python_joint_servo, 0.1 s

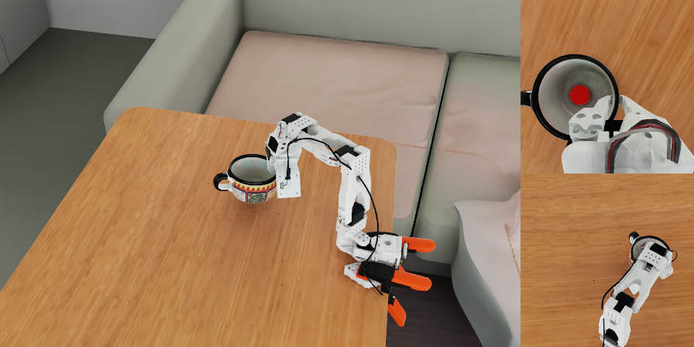R joints 38 7 -1 69 65, 203 -147 73, 21 -17 -96, -89 -43 -12, 8. Camera 36 740 868, 16 -73 -66, -98 -21 0
arm.servo_j([0.655, 0.115, -0.019, 1.203, 1.137])
arm.gripper.move(0.008)

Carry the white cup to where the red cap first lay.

arm.servo_j([0.651, 0.114, -0.015, 1.148, 1.132])
arm.gripper.move(0.000)
